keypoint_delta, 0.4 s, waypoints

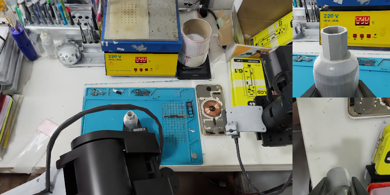R 273 567 208, 9 99 13, -4 -12 99, 23. L -27 638 241, -16 7 99, 99 3 15, 32. Camera 697, 1 89 45, 100 -2 0

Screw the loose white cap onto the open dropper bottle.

R392476516505498508475505479 L520505491504499497533500507
